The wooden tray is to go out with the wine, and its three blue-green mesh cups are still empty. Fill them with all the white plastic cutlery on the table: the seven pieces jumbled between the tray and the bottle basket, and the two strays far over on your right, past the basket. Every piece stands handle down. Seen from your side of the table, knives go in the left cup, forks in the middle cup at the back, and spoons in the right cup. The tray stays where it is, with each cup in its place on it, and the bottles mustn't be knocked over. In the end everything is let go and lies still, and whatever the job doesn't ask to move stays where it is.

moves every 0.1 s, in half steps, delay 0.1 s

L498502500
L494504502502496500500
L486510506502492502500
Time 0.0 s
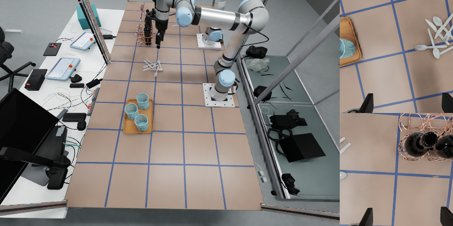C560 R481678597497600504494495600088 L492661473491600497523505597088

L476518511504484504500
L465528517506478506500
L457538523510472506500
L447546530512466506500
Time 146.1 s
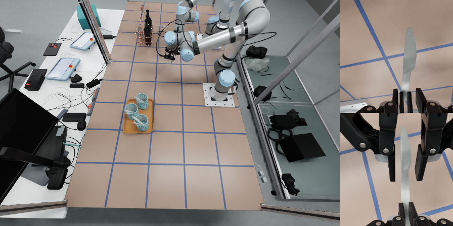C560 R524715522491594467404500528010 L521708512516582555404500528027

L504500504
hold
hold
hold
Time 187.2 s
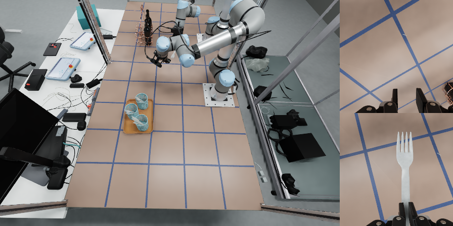C560 R524706522490594467404500528010 L499699487501584554412475540028

L621498654500478454500
L615498632499480460500
L602498609499484464500
L583498585497486472500
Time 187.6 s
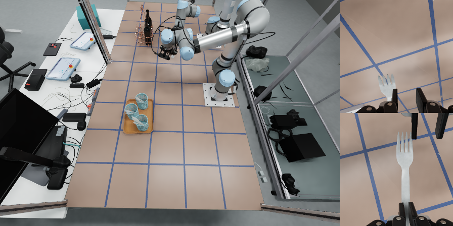C560 R524706522490594467404500528010 L513699505511583555406491532028

L562498562499490480500
L541498539500494488500
L525498523500496492500
L514498512
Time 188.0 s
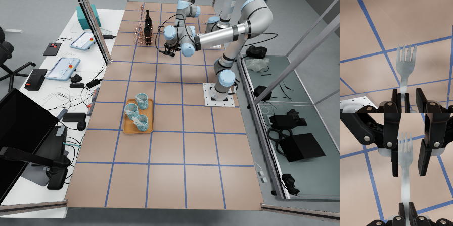C560 R524706522490594467404500528010 L520699512515582555404499528028

L508500508
L504500504
L502500504
hold
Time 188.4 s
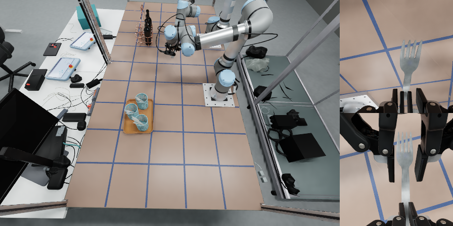C560 R524706522490594467404500528010 L521699512516582555404500528028

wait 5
L498504498500502502500
L498508498
L498512500500504500500
L496516500
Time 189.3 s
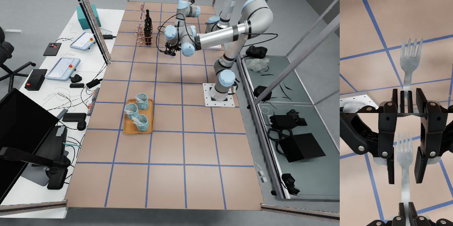C560 R524706522490594467404500528010 L521699513516582555404500528028

L496516500
L496516500500504500500
L498512498
L498512498
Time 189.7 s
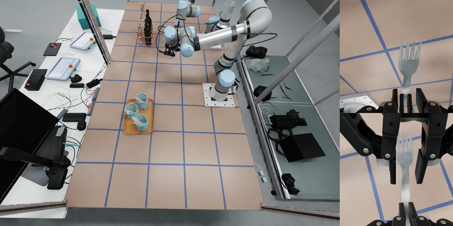C560 R524706522490594467404500528010 L520701513517582555404500529028

L500512498
L500512498
L500512498
L500512498
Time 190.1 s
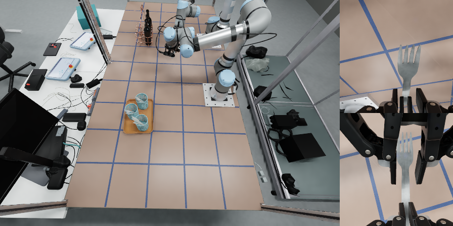C560 R524706522490594467404500528010 L521702513517582555405500530028

L500512498
L500512498
L500510498
L500510498
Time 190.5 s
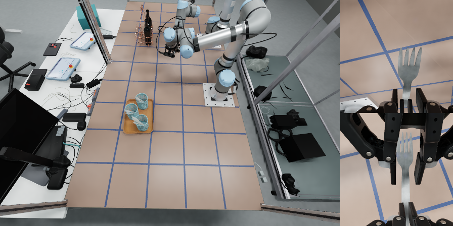C560 R524706522490594467404500528010 L521703513517582555405500530028

L500510498
L500510498
L500510498
L500510498
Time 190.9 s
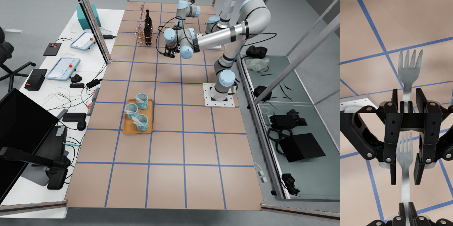C560 R524706522490594467404500528010 L521704513517582555405500530028

L500508498
L498506498498500500473
L498506498500502500473
L500504498498500500473
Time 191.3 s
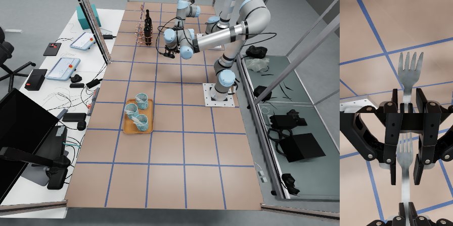C560 R524706522490594467404500528010 L520704513517582555405500530028

hold
L500502498498500500486
L500502498500500498490
L500502498500500498490
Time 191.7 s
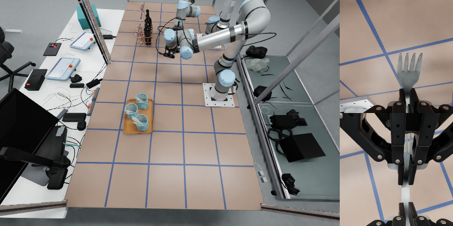C560 R524706522490594467404500528010 L520705513517582555405500530011

L500500498500500498490
hold
R500498500500500500516
R500498500500500500516
R500498500500500500516
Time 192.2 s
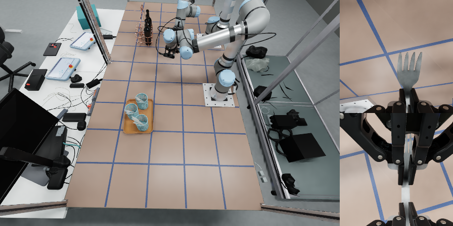C560 R524706522490594467404500528010 L521705513518582555405500530011

R500498500500500500516
R507482522500500500506
R514464546
R523442575
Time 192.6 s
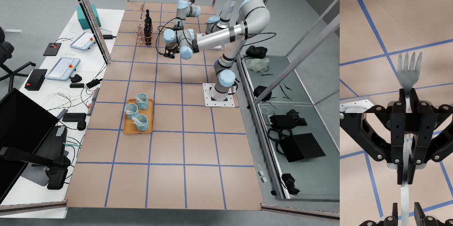C560 R524704523490594467404500528026 L521705513518582555405501530011

R531426597
R538414611500500498540
R540408619500498498540
R533430593500498500540
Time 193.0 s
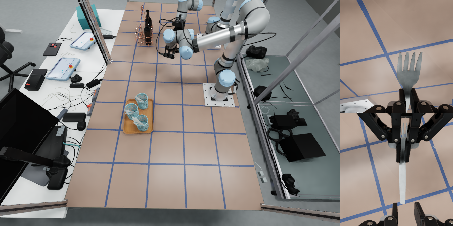C560 R527695535490594467404500528026 L520705512518582555405501530011

R524454563500500500540
R515476536500500500540
R509490518500500500533
R504496508500500500522
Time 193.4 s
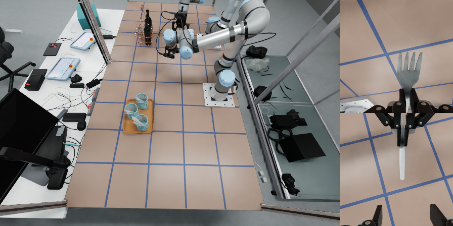C560 R530689543490594467404500528066 L520705513518582555405501530011

R504500504500500500522
R502500502500500498508
hold
hold
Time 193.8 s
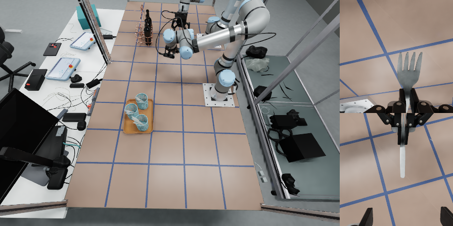C560 R531689543490594467404500528088 L520705513518582555405500530011

hold
hold
hold
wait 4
L490504490498500502490
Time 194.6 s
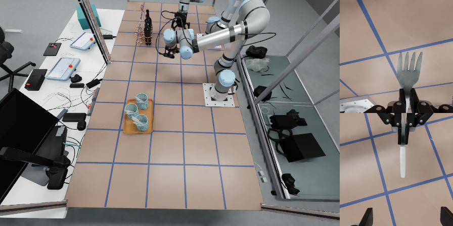C560 R530689543491594467404501528088 L520705513518582555405500530011

L457508463490500508490
L405514419479502517490
L345518361465502525490
L289520299451502534490
L320516326457502527490
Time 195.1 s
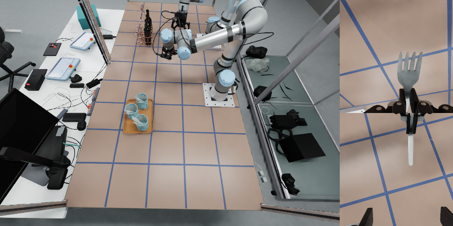C560 R530689543491594467404500528088 L508706502512588546405496531011

L290514277447502530490
L346510327461500521490
L314506268449500524490
L360504319461500517490
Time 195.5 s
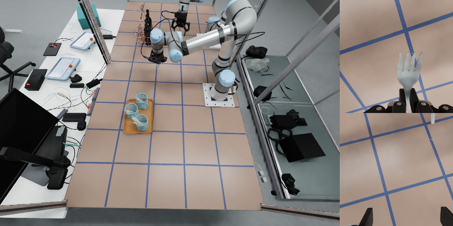C560 R530689543491594467404500528088 L485708479501596529406491533011

L325498250445498522490
L367498304457498515490
L343490237445496518490
L383490294456496513490
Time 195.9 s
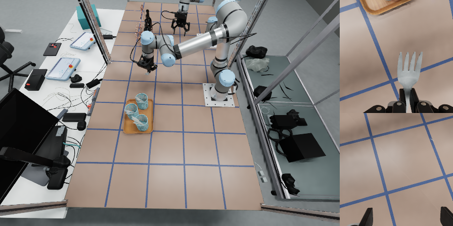C560 R530689543491594467404500528088 L467708453493599509407490534011

L367482232444492514490
L401484293458494509490
L393476243448490508490
L423482303460492505490
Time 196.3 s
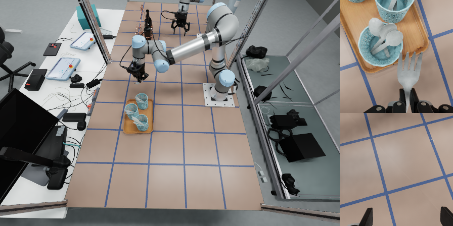C560 R530689543491594467404500528088 L452706425488599489406492534011

L420474267454490504490
L430470256452488504490
L445474304460490501490
L456474313464490501490
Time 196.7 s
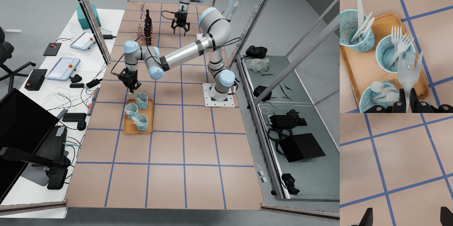C560 R530689543491594467404500528088 L443703397487594470405496531011

L469480357472492501490
L481486399480494501490
L488492436488496500490
L495496464492498500490
